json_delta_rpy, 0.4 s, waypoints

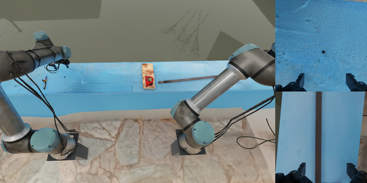R 516 -1028 124, -1 0 -100, -100 -9 1, 87. L 595 516 62, 0 0 -100, -9 100 0, 87. Camera -179 -41 984, 50 -3 -86, -4 -100 1

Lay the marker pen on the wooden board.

{"right": {"position": {"x": 0.0, "y": -0.1, "z": -0.2}, "grip": 1.00}, "left": {"position": {"x": -71.1, "y": 130.0, "z": -9.6}, "rotation": {"roll": 0.0, "pitch": -0.1, "yaw": 0.3}}}
